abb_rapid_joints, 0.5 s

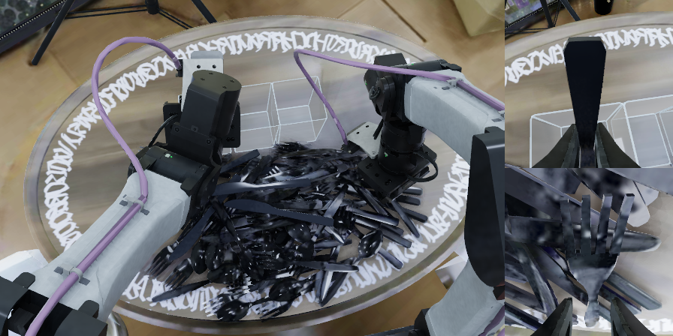R joints -3 107 62 -62 4 -27, 245 -251 26, -29 -5 -96, 41 -91 -8, 25. L joints -34 101 62 -5 -18 -15, 414 11 122, 74 -13 -66, -19 -98 -2, 10. Camera 68 12 805, 32 -7 -95, -21 -98 0
T_ROB_R: MoveAbsJ [-2.6,107.3,62.5,-61.8,3.5,-27.4], vmax, fine, tool0;
T_ROB_R: g_MoveTo 25.3;
T_ROB_L: MoveAbsJ [-34.4,101.1,61.7,-4.8,-17.9,-15.4], vmax, fine, tool0;
T_ROB_L: g_MoveTo 9.9;

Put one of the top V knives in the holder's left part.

T_ROB_R: MoveAbsJ [-2.7,107.5,61.5,-59.6,3.4,-27.0], vmax, fine, tool0;
T_ROB_R: g_MoveTo 25.0;
T_ROB_L: MoveAbsJ [-34.4,102.5,59.9,0.2,-18.5,-15.6], vmax, fine, tool0;
T_ROB_L: g_MoveTo 0.0;
